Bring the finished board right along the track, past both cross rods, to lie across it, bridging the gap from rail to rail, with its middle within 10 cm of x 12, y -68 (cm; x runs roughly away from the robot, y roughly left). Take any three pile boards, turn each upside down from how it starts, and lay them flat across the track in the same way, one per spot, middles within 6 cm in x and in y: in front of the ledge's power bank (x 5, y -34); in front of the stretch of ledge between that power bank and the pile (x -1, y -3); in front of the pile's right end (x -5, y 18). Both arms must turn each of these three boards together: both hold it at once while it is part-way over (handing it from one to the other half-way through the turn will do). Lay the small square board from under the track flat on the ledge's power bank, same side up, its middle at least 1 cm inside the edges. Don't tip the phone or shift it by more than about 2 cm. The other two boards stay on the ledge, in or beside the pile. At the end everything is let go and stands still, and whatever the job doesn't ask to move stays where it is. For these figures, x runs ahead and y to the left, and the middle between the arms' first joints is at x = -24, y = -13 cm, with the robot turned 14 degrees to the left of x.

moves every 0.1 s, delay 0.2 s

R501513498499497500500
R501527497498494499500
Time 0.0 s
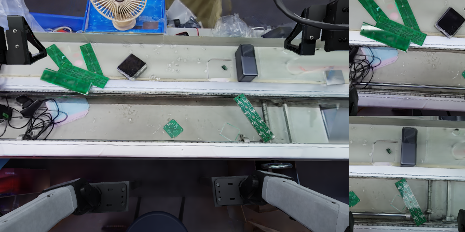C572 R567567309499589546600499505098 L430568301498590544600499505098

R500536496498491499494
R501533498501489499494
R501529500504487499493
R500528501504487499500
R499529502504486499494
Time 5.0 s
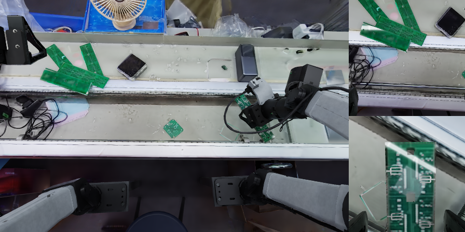C572 R569643301483595527587502549072 L430568301498590544600499505098

R501506506
R501502507
R501500507
R501499506
R501499505
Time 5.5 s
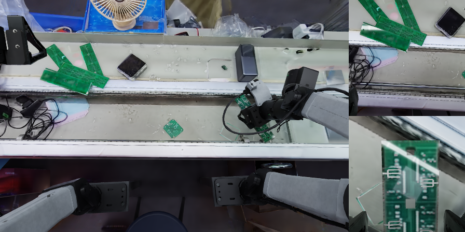C572 R569645301483595528587501549072 L430568301498590544600499505098

R501499505
R501500504
R501500503501501499462
R502500502500501499462
R502500500500501500480
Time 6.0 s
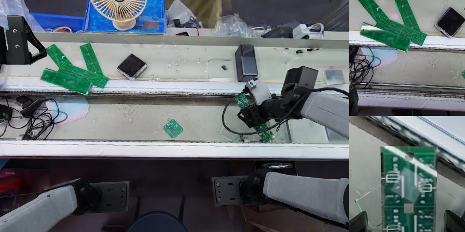C572 R569645302483594529587500550063 L430568301498590544600499505098

R501500500500500500491
R501500500500500500491
R501500500500500500491
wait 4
R501493500
R501486500
R511481500
R522477500500501499490
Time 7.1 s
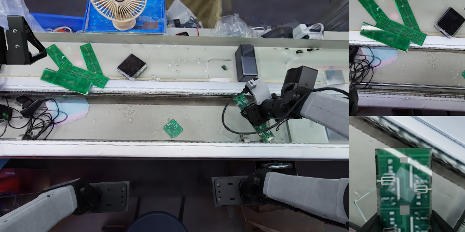C572 R569645302484594529587500549044 L430568301498590544600499505098

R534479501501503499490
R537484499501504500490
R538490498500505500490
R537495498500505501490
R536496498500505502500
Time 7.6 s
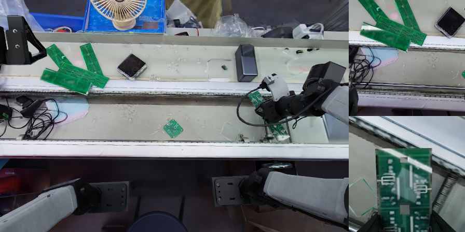C572 R582640303488595530591498542039 L430568301498590544600499505098

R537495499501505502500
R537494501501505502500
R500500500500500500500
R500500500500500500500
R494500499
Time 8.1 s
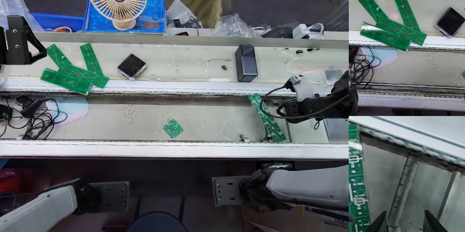C572 R599640302492595530595498531034 L430568301498590544600499505098

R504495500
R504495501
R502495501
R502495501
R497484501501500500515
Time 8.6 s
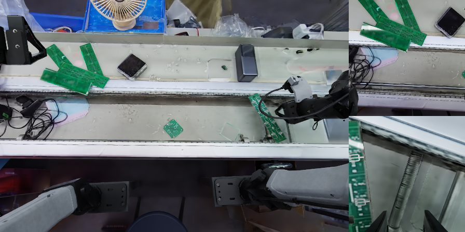C572 R597641301491595529595499532034 L430568301498590544600499505098

R491473501501500500515
R482471501502498500520
R477476500503497500512
R474487498501497501506
R479496495499498502500
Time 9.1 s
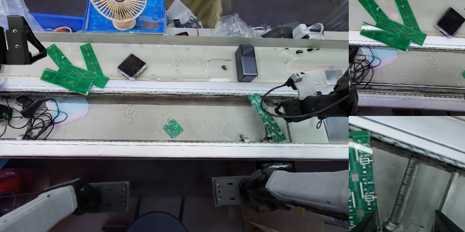C572 R595635302492595531594497533056 L430568301498590544600499505098

R480500493498499503511
R482500494499499503511
R483499494500498502506
R483499495
R484499496
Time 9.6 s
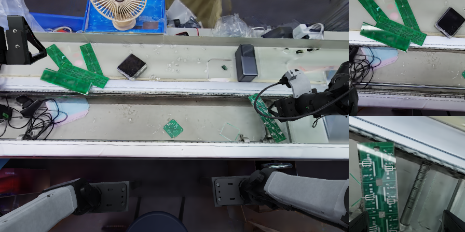C572 R590633302491594532593497536069 L430568301498590544600499505098

R484499497500498502500
R485499497
R487500496
R490500496
R492500497
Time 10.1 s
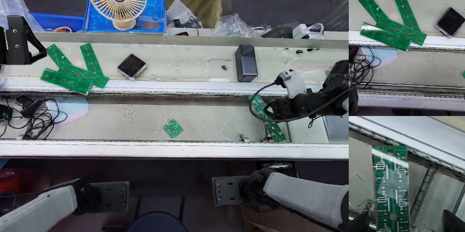C572 R586632302490594532593497538069 L430568301498590544600499505098

R494499497
R494499497
R494499497
R494500497
R495500498
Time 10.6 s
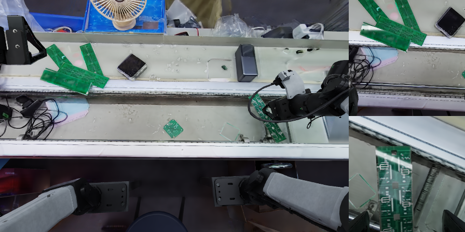C572 R585632302490594532593497538069 L430568301498590544600499505098

R497501499
hold
hold
hold
R496509504501499501500
R493516506
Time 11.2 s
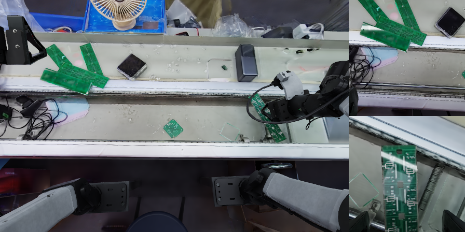C572 R584632301489594532593498538069 L430568301498590544600499505098

R493518508501498501500
R497519509
R501517509
R501516508
R501513508
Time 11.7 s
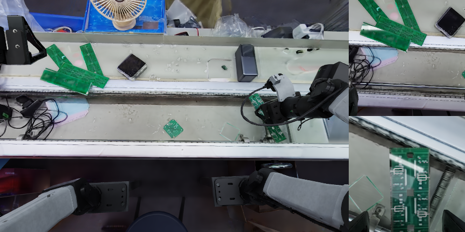C572 R581637301486594531592500540069 L430568301498590544600499505098

R502511507
R503511506
R503512505
R502513504
R502511504
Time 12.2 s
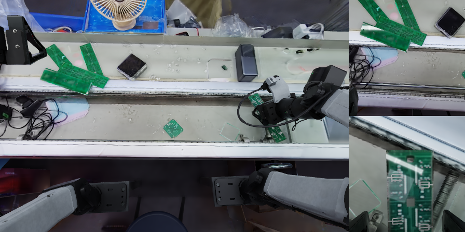C572 R580641302487594532592500540069 L430568301498590544600499505098

R502507504
R503505504
R502504503
R502504502
R502504502
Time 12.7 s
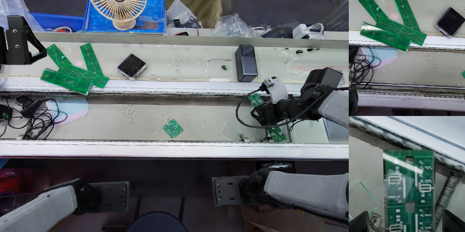C572 R580643303487594532592499540069 L430568301498590544600499505098

R501504501
R501502501500500500464
R501501501500500500464
R501500500500500500481
R501500500500500500491
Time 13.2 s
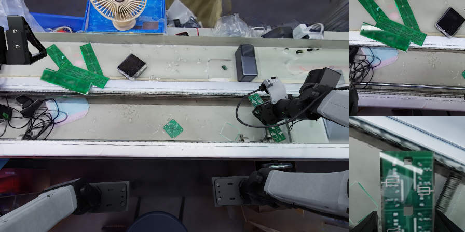C572 R581645303487594532592499540048 L430568301498590544600499505098

R500500500500500500491
R500500500500500500491
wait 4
R501493500
R502486500
R514481500
R525477500
R537479501501503499490
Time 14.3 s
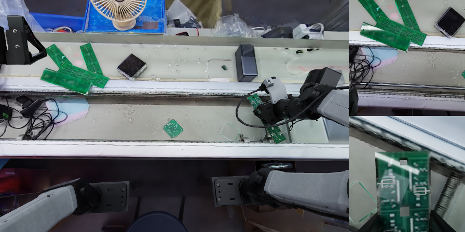C572 R581644303486594531592500539044 L430568301498590544600499505098

R540486500500504499490
R539494497498505501490
R540497496498506501490
R541496497499507501490
R542495499500507500490
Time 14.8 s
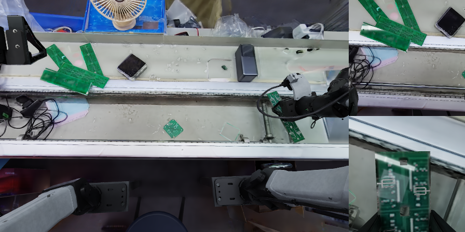C572 R596640303490594532595500531044 L430568301498590544600499505098

R542495500500507500490
R542495500500507500490
R542495499500507500490
R542495499500507500490
R542495499499508500490
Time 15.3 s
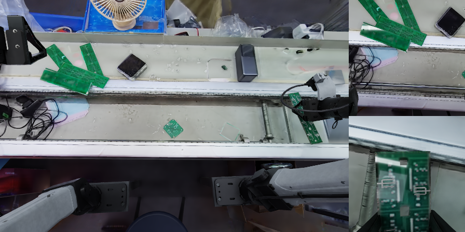C572 R613640303494594533598500519044 L430568301498590544600499505098

R542495499499508501490
R542496498499508501490
R543497496499509501490
R539498496498508501490
R533499496498506501490
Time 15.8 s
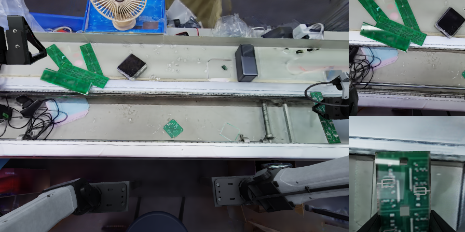C572 R633639303499594534600499507044 L430568301498590544600499505098

R527499496498504501490
R516499496498503501490
R513499496
R512499496
R515499497
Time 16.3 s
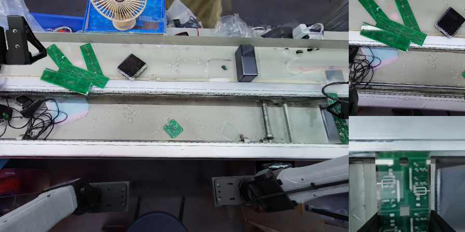C572 R645640303501594534600499500044 L430568301498590544600499505098

R514499496
R512499496
R510499496
R510499497
R510499497
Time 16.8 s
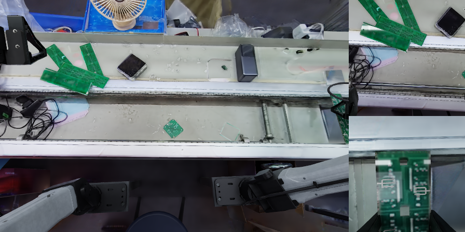C572 R649641303501594533600500498044 L430568301498590544600499505098

R507499497
R504498497
R502498497
R502497497
R503497498
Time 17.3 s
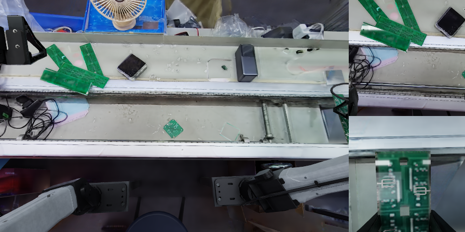C572 R652642303501594533600500498044 L430568301498590544600499505098

R503497498
R502498498
R501499498
R500500498
hold
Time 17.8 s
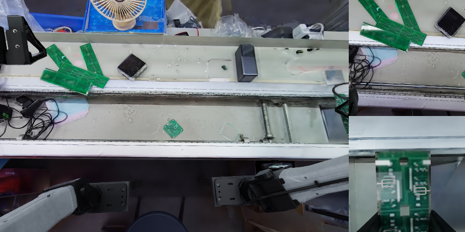C572 R653641303501594533600499499044 L430568301498590544600499505098

hold
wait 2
R501502502
R501504504
R500504504
R500504503
